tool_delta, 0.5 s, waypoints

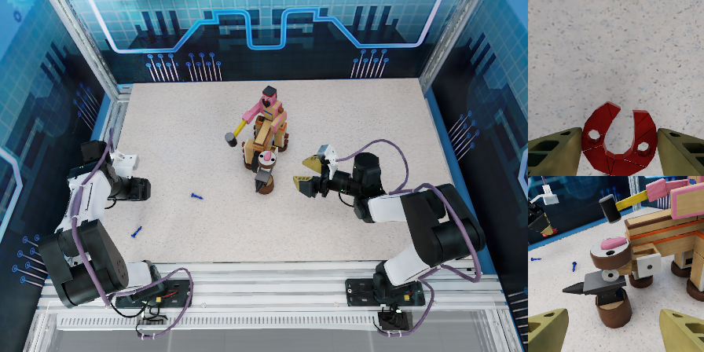R 90 800 469, -89 18 41, 44 22 87, 64. L -384 842 430, 3 94 34, 100 -3 -1, 51. Camera 933, -2 87 49, 100 2 0

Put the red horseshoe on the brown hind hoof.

R500500500500500500499 L504695427497503513497
